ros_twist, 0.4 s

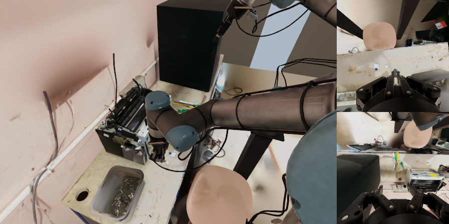R 365 -356 426, 46 0 -89, -1 100 0, 87. L 443 138 85, 0 0 -100, 10 100 0, 12. Camera 267 509 711, 27 -69 -67, -93 -36 0

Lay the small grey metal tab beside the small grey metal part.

right_twist: {linear: {x: 0.000, y: 0.000, z: 0.000}, angular: {x: 0.00, y: 0.00, z: 0.00}}
right_gripper: {position: 0.087}
left_twist: {linear: {x: -0.002, y: -0.207, z: -0.050}, angular: {x: 0.00, y: 0.00, z: 0.00}}
left_gripper: {position: 0.000}
